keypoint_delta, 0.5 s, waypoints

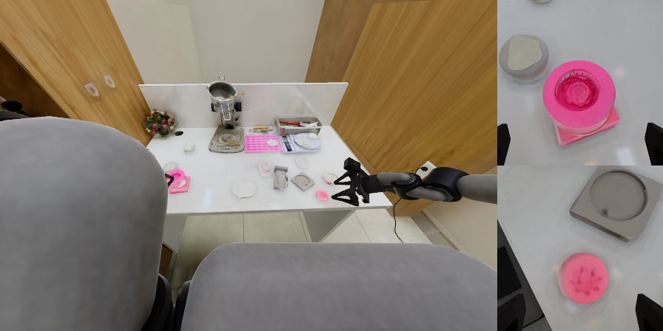R 327 460 323, -60 73 31, 47 0 88, 72. L -311 406 336, 15 62 77, 98 0 -20, 88. Base. Camera 534, 0 72 70, 100 0 0

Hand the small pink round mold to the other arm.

R503516497501499503497500495 L500500500504500499495500501 B500500500
